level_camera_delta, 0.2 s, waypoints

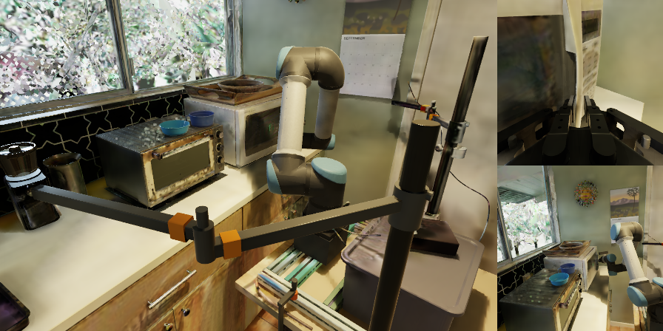R 239 476 1573, 8 38 92, 100 0 -9, 14. Camera 642, 0 42 91, 100 0 0

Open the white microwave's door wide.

R507498494500503500501
